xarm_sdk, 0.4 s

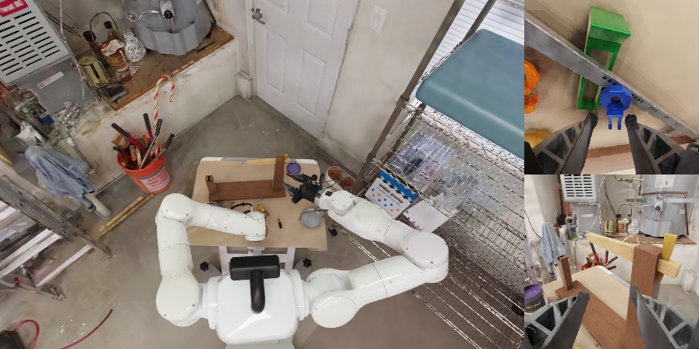R 469 -129 267, 63 71 -31, 75 -66 0, 39. L 414 38 25, 53 16 -83, -7 99 15, 33. Camera -99 3 1283, 50 -3 -86, -3 -100 2
right.set_servo_cartesian([469.2, -128.6, 266.6, -179.2, -71.9, 47.9])
right.set_gripper_position(393)
left.set_servo_cartesian([413.8, 38.4, 25.4, 169.7, 32.3, 178.3])
left.set_gripper_position(333)

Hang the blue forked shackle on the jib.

right.set_servo_cartesian([469.2, -128.6, 266.6, -179.1, -72.0, 47.7])
right.set_gripper_position(398)
left.set_servo_cartesian([419.5, 42.5, 15.8, 169.5, 32.2, 178.3])
left.set_gripper_position(323)
